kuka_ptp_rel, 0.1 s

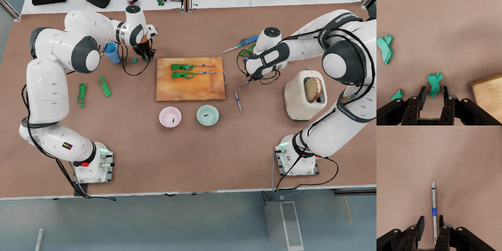R joints 41 12 -16 -145 10 157 79, 419 -343 45, 0 0 -100, -88 -47 1, 30. L joints -28 40 3 -101 -2 139 -4, 597 265 16, -2 1 -100, -32 -95 0, 34. Camera -230 25 1098, 33 0 -94, -4 -100 -1

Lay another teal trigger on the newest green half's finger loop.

R: GRIP(30.0)
L: PTP_REL {A1 -0.03, A2 -0.03, A3 0.04, A4 -0.03, A5 -0.01, A6 0.00, A7 -0.07}
L: GRIP(34.4)
